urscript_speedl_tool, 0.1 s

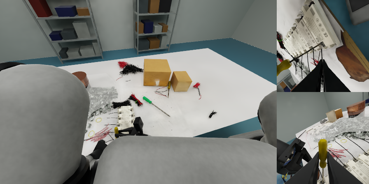R -89 458 167, -97 3 25, 25 37 90, 17. L -131 519 123, 17 83 53, -44 55 -71, 2. Base. Camera 573, 1 73 69, 100 -1 0

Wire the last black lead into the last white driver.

speedl(in_tool([0.000, 0.000, 0.000, 0.00, 0.00, 0.00]), a=5) # right
rq_move(255) # right
speedl(in_tool([-0.003, 0.007, 0.001, 0.00, 0.00, 0.00]), a=5) # left
rq_move(255) # left
set_base([0.000, 0.000, 0.00])
